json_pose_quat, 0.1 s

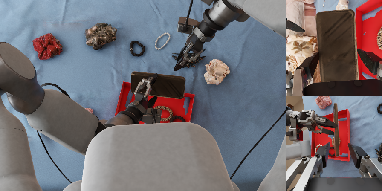R 495 -109 196, -29 49 -82, 86 -23 -44, 43. L 460 -45 117, 75 -48 -45, -50 3 -87, 79. Camera -36 14 1327, 36 -1 -93, -4 -100 0
{"right": {"position": [0.495, -0.109, 0.196], "rotation": [0.296, -0.785, -0.544, -0.019], "gripper": 0.043}, "left": {"position": [0.460, -0.045, 0.117], "rotation": [0.194, -0.496, 0.690, -0.490], "gripper": 0.079}}

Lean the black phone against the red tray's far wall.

{"right": {"position": [0.492, -0.103, 0.189], "rotation": [0.298, -0.784, -0.544, -0.019], "gripper": 0.044}, "left": {"position": [0.465, -0.044, 0.115], "rotation": [0.203, -0.463, 0.706, -0.496], "gripper": 0.038}}
